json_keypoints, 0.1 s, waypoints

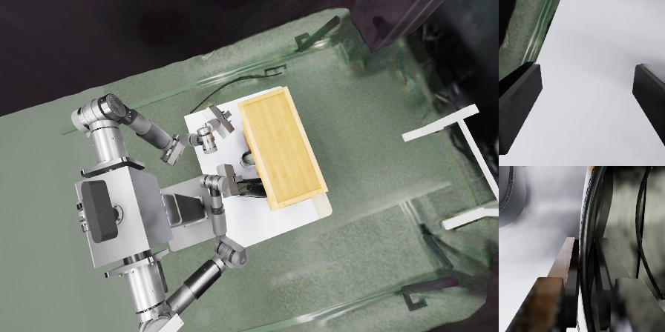R 407 27 96, 43 -4 -90, -8 -100 1, 7. L 449 347 163, 37 41 -83, 36 -89 -27, 48. Camera 403 -119 1358, 6 16 -99, 95 -33 1
{"right": {"points": [355.6, 32.0, 204.2, 407.9, 40.6, 95.7, 405.7, 13.5, 95.8]}, "left": {"points": [404.5, 298.2, 263.1, 461.4, 316.7, 153.7, 437.0, 377.2, 172.3]}}

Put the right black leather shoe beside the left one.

{"right": {"points": [369.6, 27.1, 203.3, 421.1, 34.3, 94.7, 420.3, 14.3, 94.9]}, "left": {"points": [404.5, 298.3, 263.0, 461.5, 316.7, 153.5, 436.8, 377.4, 172.1]}}
